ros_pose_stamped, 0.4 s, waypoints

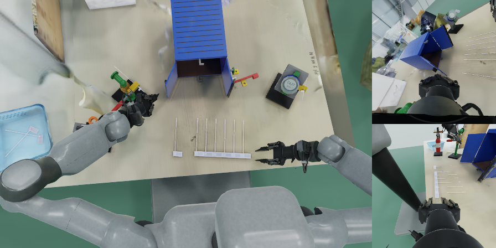R 253 -212 45, 6 72 -69, 99 -13 -6, 37. L 513 167 145, 56 -50 -66, -82 -23 -53, 0. Camera 109 85 1492, 20 -1 -98, -8 -100 0
right_pose: {position: {x: 0.2529, y: -0.2123, z: 0.0447}, orientation: {x: -0.700, y: -0.597, z: -0.277, w: 0.278}}
right_gripper: {position: 0.0373}
left_pose: {position: {x: 0.5128, y: 0.1669, z: 0.1453}, orientation: {x: -0.666, y: 0.621, z: -0.413, w: 0.011}}
left_gripper: {position: 0.0000}

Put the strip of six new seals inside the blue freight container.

right_pose: {position: {x: 0.2535, y: -0.2129, z: 0.0447}, orientation: {x: -0.700, y: -0.597, z: -0.276, w: 0.278}}
right_gripper: {position: 0.0383}
left_pose: {position: {x: 0.5226, y: 0.1688, z: 0.1488}, orientation: {x: -0.666, y: 0.616, z: -0.421, w: 0.015}}
